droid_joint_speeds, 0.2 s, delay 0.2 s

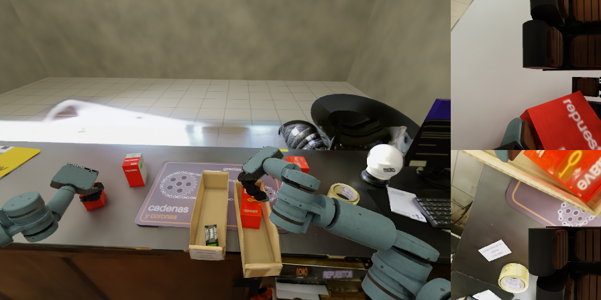R joints 155 -101 21 75 4 -77 -151, 500 -130 167, -27 -50 -83, -96 13 24, 102, tips -75 -56 119, -104 -170 114, -82 -187 109, -14 -81 62, 5 -92 53. L joints -131 -39 -34 94 23 -49 125, 561 534 71, -16 45 -88, 85 51 11, 50, tips -66 75 105, -84 142 115, -58 148 113, -12 83 62, 8 92 53. Torso joints 299. Base. Camera 53 -1 646, 81 0 -59, 0 -100 0

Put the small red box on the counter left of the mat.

[-0.01, 0.01, -0.02, 0.00, -0.03, 0.05, 0.02, 0.27, 0.000, 0.000, 0.000, 0.000, 0.000, 0.000, 0.000, 0.000, 0.000, 0.000, 0.000, 0.000, 0.000, 0.000, 0.000, 0.00, 0.00, 0.00, 0.00, 0.00, 0.00, 0.00, 0.47, 0.000, -0.005, 0.004, 0.000, 0.000, 0.000, 0.000, 0.000, 0.000, 0.000, 0.000, 0.000, 0.000, 0.000, 0.000, 0.000, 0.000, 0.000, 0.00]
